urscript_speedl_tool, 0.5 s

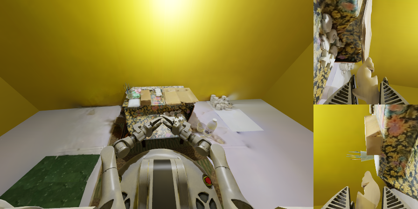R 49 549 490, -71 3 71, -2 100 -6, 51. L 24 551 469, 71 11 70, 0 -99 15, 44. Base. Camera 756, 0 63 78, 100 1 0

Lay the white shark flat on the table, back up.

speedl(in_tool([0.005, 0.003, 0.015, 0.01, 0.02, -0.02]), a=5) # right
rq_move(206) # right
speedl(in_tool([-0.001, -0.001, -0.003, 0.00, 0.00, 0.00]), a=5) # left
rq_move(184) # left
set_base([0.000, 0.000, 0.000])
